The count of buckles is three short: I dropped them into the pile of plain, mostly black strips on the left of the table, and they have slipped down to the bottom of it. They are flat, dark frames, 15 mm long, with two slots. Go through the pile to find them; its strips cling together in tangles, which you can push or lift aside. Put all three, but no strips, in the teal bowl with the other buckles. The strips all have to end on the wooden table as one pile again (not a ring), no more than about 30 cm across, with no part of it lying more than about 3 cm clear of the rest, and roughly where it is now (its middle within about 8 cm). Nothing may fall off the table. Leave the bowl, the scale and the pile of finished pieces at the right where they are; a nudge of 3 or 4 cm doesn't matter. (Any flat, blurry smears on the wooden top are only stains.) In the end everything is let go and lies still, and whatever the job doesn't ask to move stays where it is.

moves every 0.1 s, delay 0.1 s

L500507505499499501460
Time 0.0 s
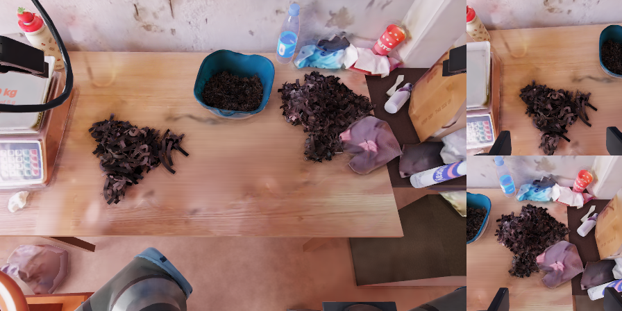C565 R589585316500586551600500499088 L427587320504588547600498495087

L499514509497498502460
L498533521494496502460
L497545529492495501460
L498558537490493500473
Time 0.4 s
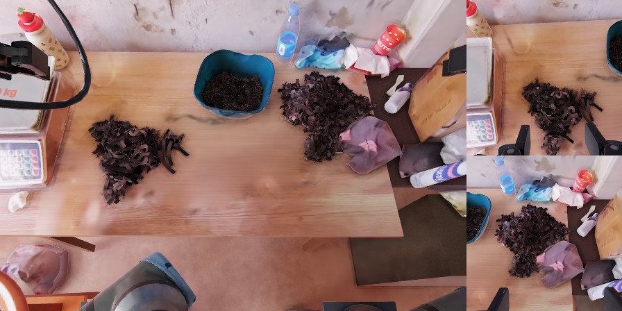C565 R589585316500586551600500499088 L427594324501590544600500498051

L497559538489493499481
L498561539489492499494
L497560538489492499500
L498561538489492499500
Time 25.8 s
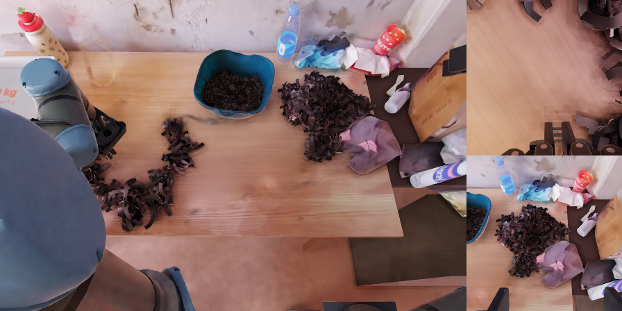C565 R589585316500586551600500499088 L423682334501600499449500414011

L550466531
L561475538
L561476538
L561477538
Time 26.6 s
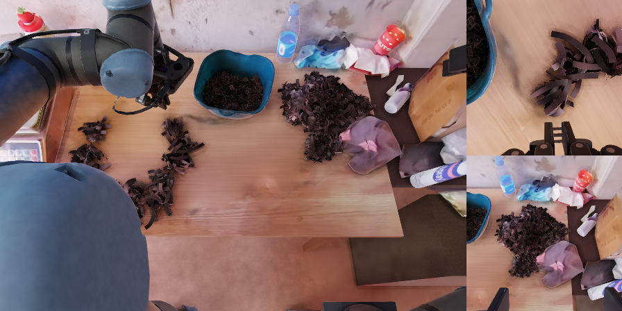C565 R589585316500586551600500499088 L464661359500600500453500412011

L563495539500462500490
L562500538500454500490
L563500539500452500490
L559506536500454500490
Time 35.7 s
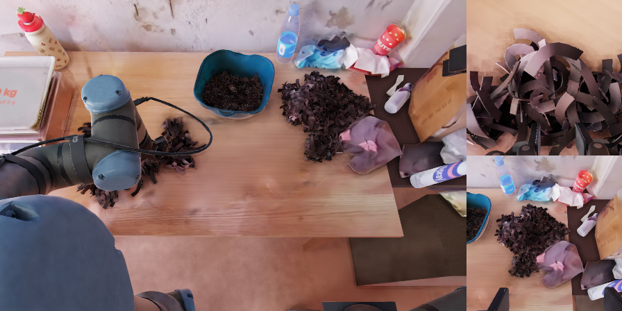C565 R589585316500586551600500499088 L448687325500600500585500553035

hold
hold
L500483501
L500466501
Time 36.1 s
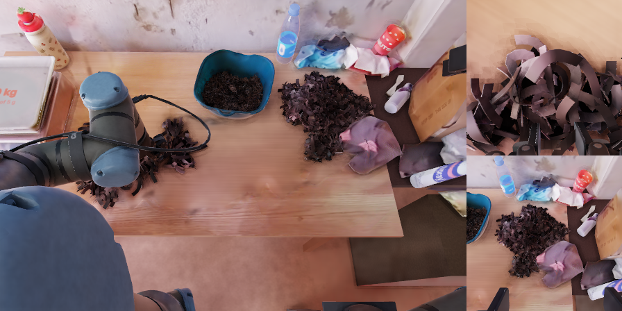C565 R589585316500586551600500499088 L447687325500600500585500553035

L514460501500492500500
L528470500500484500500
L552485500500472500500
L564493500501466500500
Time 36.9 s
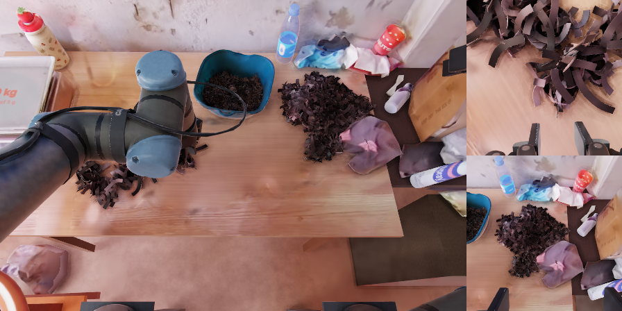C565 R589585316500586551600500499088 L479675325500600500541500591035

L518536500500490500500
L505539500500496500500
L482527504
L468512508
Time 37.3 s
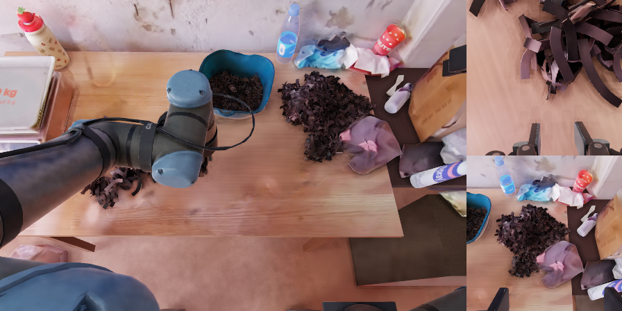C565 R589585316500586551600500499088 L485686325500600500528500596035

L457501511
L457500511
L456500512
L456500512
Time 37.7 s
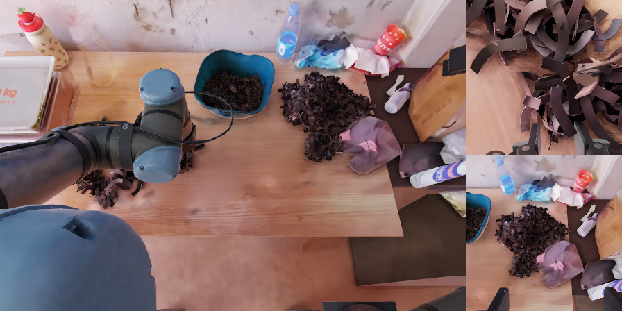C565 R589585316500586551600500499088 L471688329500600500528500596035

L455500512
L455500512
L461499510
L467498508
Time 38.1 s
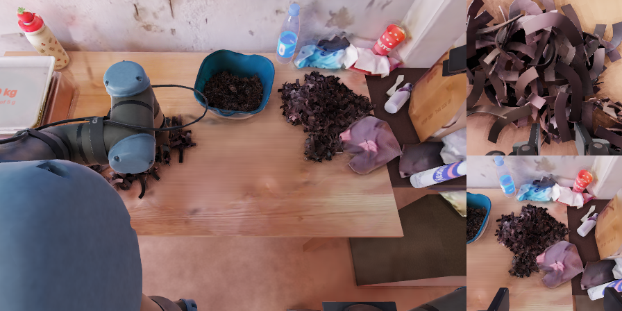C565 R589585316500586551600500499088 L455688333500600500528500596035

L481482505
L491467502
L497445495500512500500
L494436488500525500500
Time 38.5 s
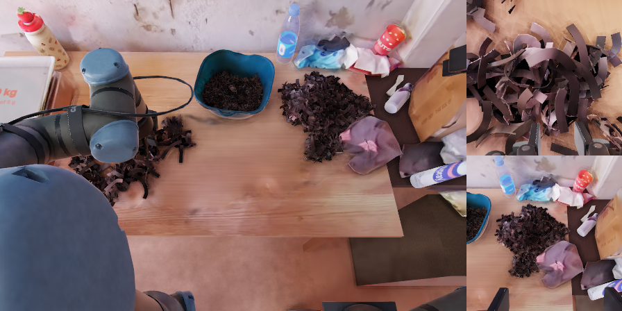C565 R589585316500586551600500499088 L449680335500600500529500596035

L490430480500541500500
L488432476501547500500
L487433474501552500500
L487433474501552500500
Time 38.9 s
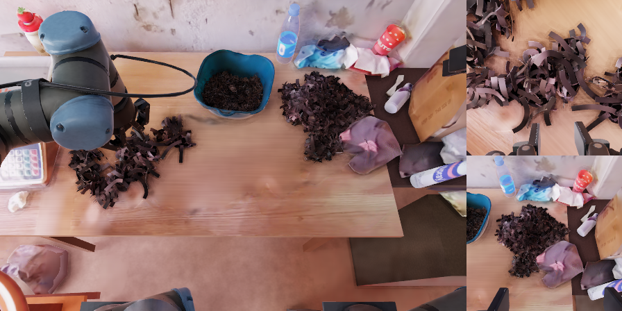C565 R589585316500586551600500499088 L445656327500600500571500570035

L487435475500551500500
L488437476500549500500
L491453482500537500500
L494467487500526500500
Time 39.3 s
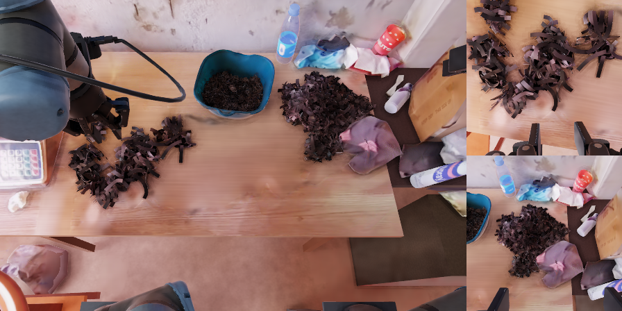C565 R589585316500586551600500499088 L441633318500600500599500514035

L497486494500511500500
L498493498500504500500
hold
hold
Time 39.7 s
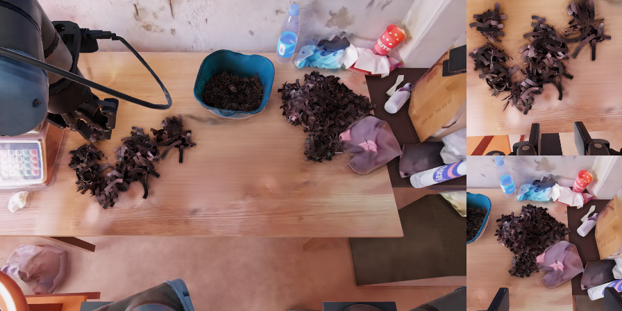C565 R589585316500586551600500499088 L440627316500600500600500498035

hold
hold
L495507496500503500500
L491514492500506500500
L480532480500513500500
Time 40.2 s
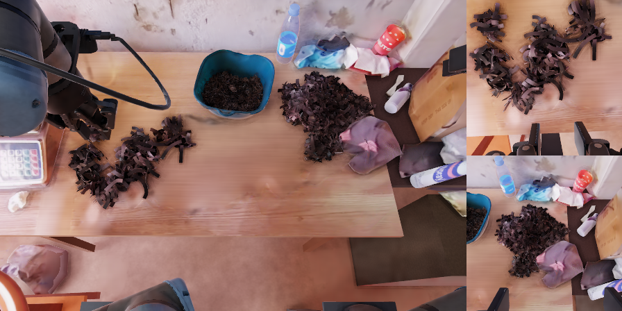C565 R589585316500586551600500499088 L439628316500600500600500497035

L473544473501518500500
L466555466501523500500
L465556465500523500500
L464557464500524500500
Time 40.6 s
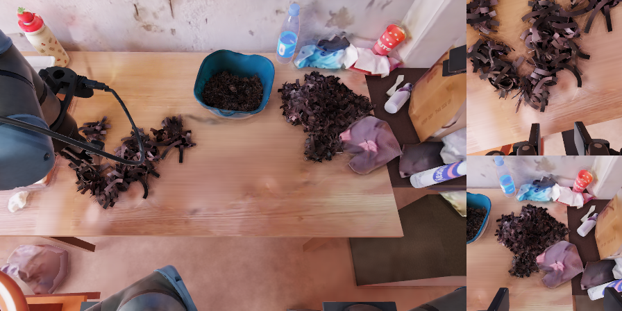C565 R589585316500586551600500499088 L428644306500600500597500474035

L464557465500523501500
L465557465500523500500
L466557465500523500500
L474556474500517500500
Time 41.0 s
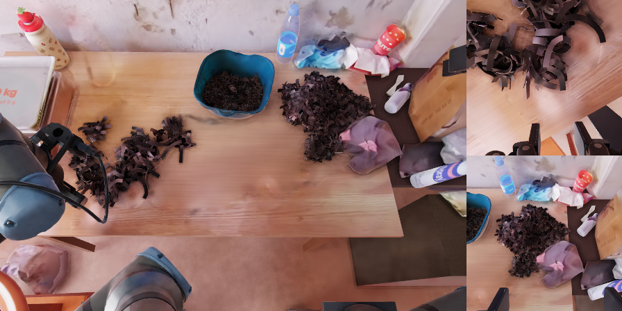C565 R589585316500586551600500499088 L415665294500600500585500447035

L484556483500512500500
L497548496500504500500
L503540502
L515522518
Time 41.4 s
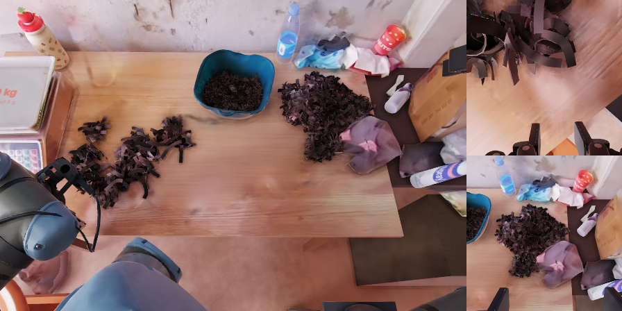C565 R589585316500586551600500499088 L409684288500600500577500436035

L524510528
L529500536
L529500536
L529500537
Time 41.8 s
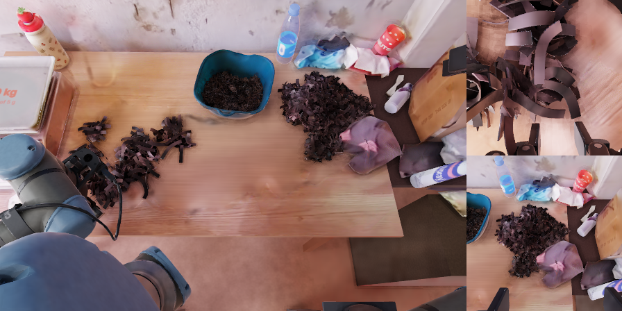C565 R589585316500586551600500499088 L418688298500600500577500436035

L529500537
L529500537
L529500536
L526500532
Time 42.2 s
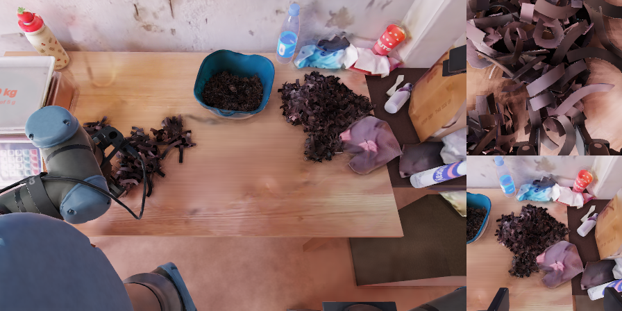C565 R589585316500586551600500499088 L429688311500600500577500436035

L522498527
L512482515
L505467506
L488462493
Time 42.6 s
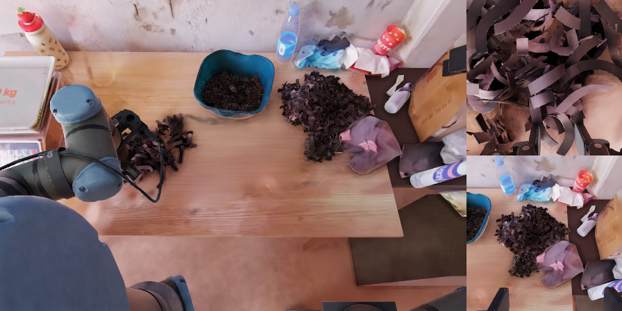C565 R589585316500586551600500499088 L436685319500600500577500436035

L477469486
L456483473
L445493465
L435500459
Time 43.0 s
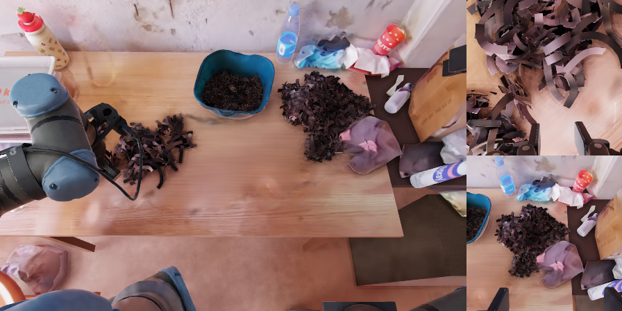C565 R589585316500586551600500499088 L425675314500600500577500436035

L436500460
L445508465
L455515471
L475531485
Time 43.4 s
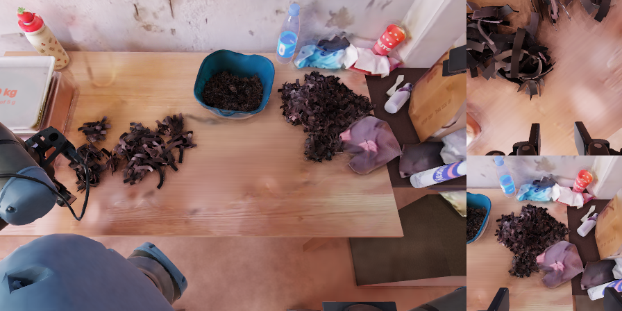C565 R589585316500586551600500499088 L402676301500600500577500436035

L489541494
L509533511
L518517521
L526504532
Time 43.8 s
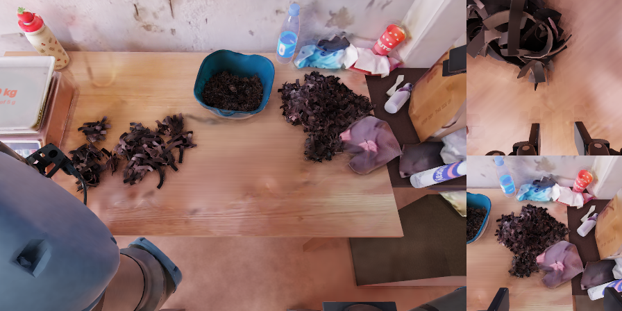C565 R589585316500586551600500499088 L399687300500600500577500436035

L527502535
L528500537
L528500537
L529500537
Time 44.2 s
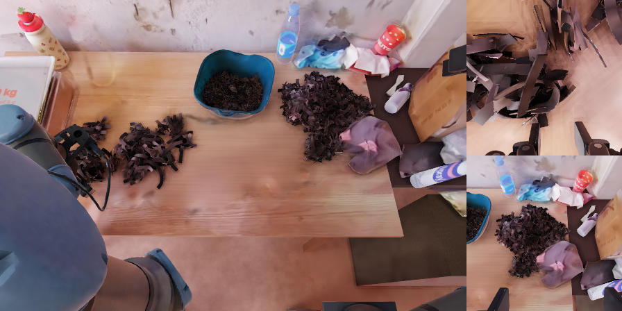C565 R589585316500586551600500499088 L409688312500600500577500436035

L529500537
L524500531
L520501524
L503501508497510502500
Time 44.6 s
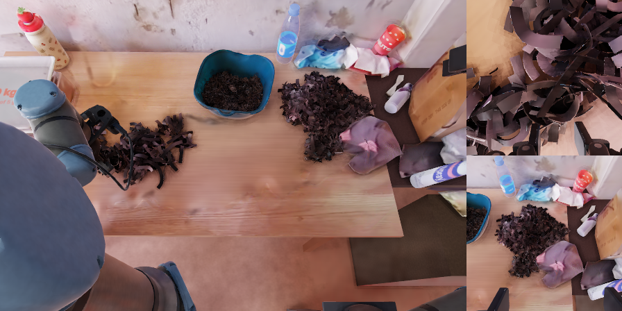C565 R589585316500586551600500499088 L419688325500600500577500436035

L491500495494519505500
L473499482491535511500
L466499477490544514500
L460498474491550518500
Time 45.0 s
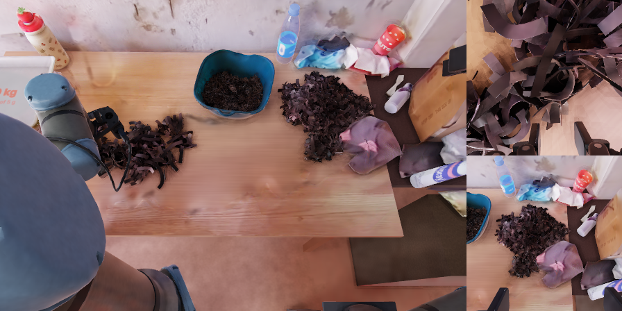C565 R589585316500586551600500499088 L415688323490599494555501417035

L459498474493550519500
L455498484497536514500
L450499494498523509500
L458500514500508503500
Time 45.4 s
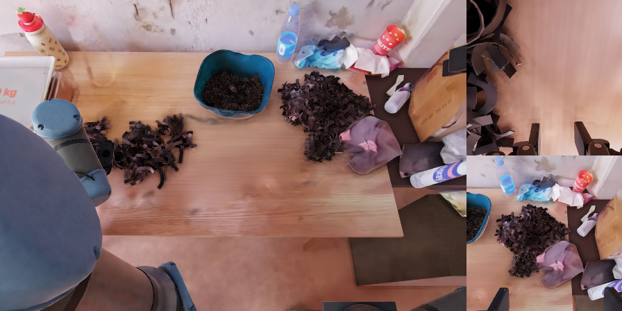C565 R589585316500586551600500499088 L399687316468595499503500400035

L471501527500504501500
L491500539
L503501541
L522501534
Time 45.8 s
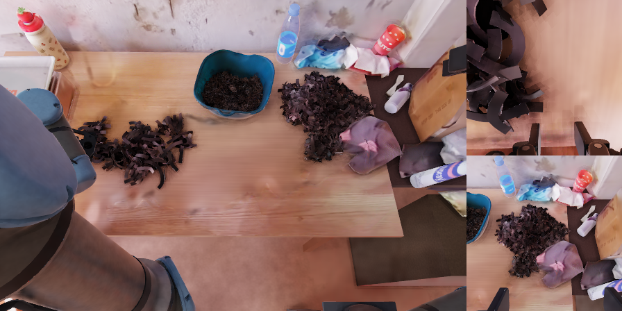C565 R589585316500586551600500499088 L390687326466594501498500400035

L533501527
L542500520
L542500521
L542500520
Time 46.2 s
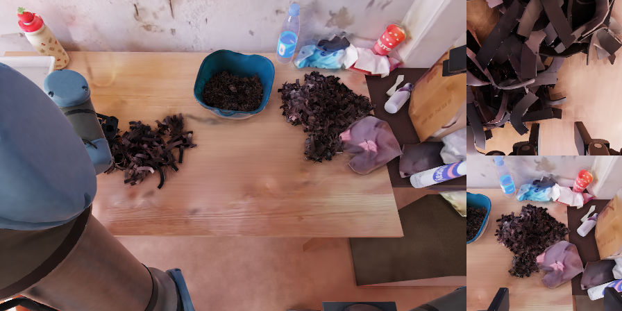C565 R589585316500586551600500499088 L401687336466594501498500400035

L542501520
L535500516
L528500513
L515500507
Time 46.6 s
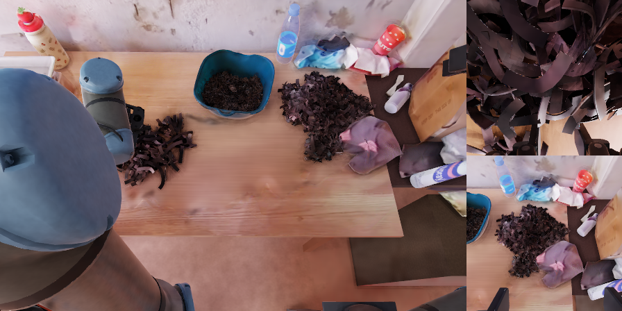C565 R589585316500586551600500499088 L415687342466594501498500400035

L507501503
hold
hold
hold
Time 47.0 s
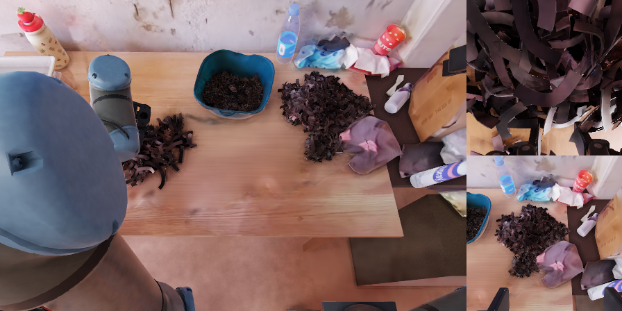C565 R589585316500586551600500499088 L418687343466594501498500400035

L492500497
L483500495
L464500490
L451500487
L442499484
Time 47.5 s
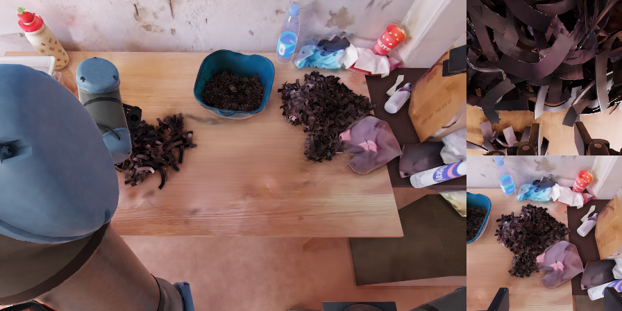C565 R589585316500586551600500499088 L410688341466594501498500400035

L442499485
L457499502
L471500518
L489500539
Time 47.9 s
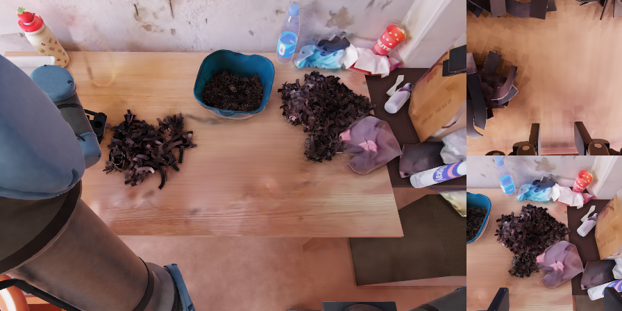C565 R589585316500586551600500499088 L391687339466594501498500400035

L495500546
L506500545
L512500536
L528500518
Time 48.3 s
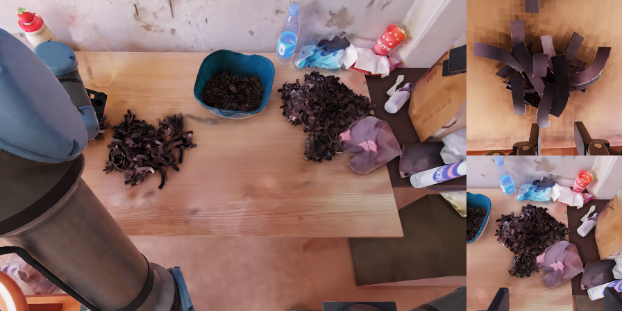C565 R589585316500586551600500499088 L391687354466594501498500400035

L537499506
L545500497
L544499497
L545499497
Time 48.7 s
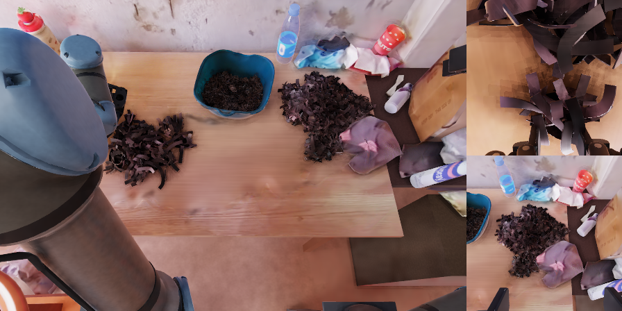C565 R589585316500586551600500499088 L404688357466594501498500400035

L545499497
L535496498
L526494498
L510475498500499500500
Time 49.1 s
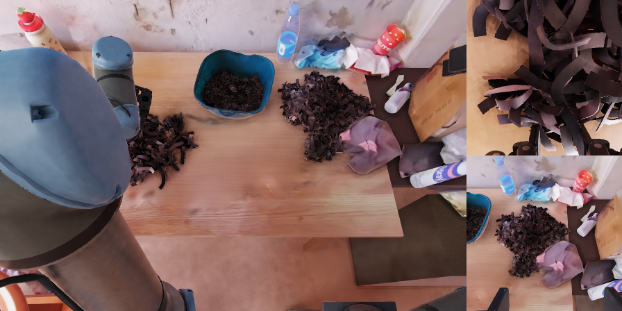C565 R589585316500586551600500499088 L418687355466594501498500400035

L502459499500498500500
L499442488501483496500
L503439477501469492500
L508436466504455489500
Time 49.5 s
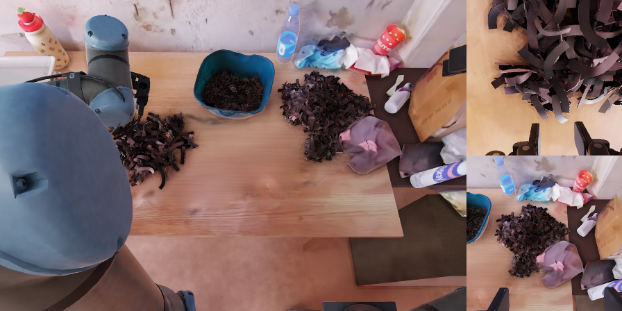C565 R589585316500586551600500499088 L420673352469595497510500400035

L509438465505452488500
L510440463508450489500
L509439464509450490500
L509442465510452492500
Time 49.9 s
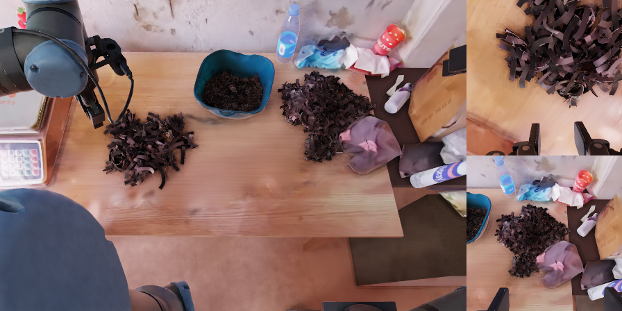C565 R589585316500586551600500499088 L423650339488599490565500424035

L508444466511454493500
L506458475509466496500
L504471482506476498500
L502488492502489499500
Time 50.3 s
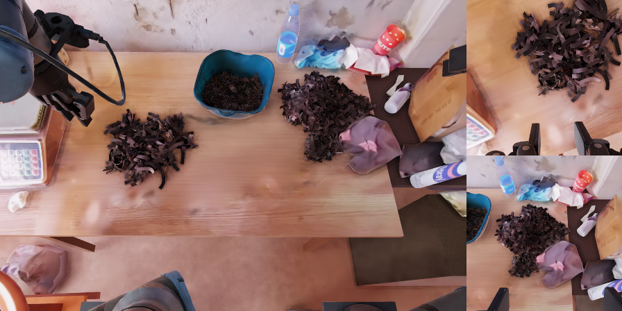C565 R589585316500586551600500499088 L425632328499600499594500466035

L501494496501495499500
hold
hold
hold
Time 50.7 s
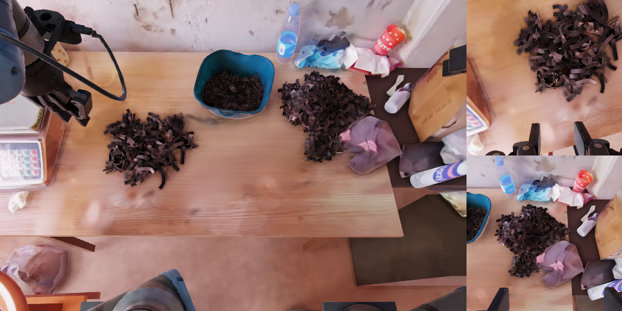C565 R589585316500586551600500499088 L426630327500600500596500473035

hold
L504505507
L508511513500498500500
L518525530500496500500
L524535540500494500500
L530543550500493500500
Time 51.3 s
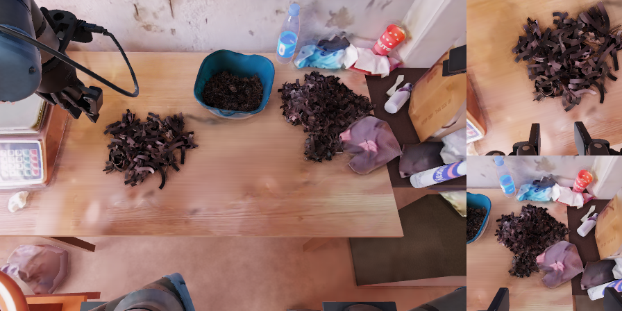C565 R589585316500586551600500499088 L430636333500600500597500476035

L531545551500492500500
L532545553500492500500
L532546552500493500500
L532545552500493500500
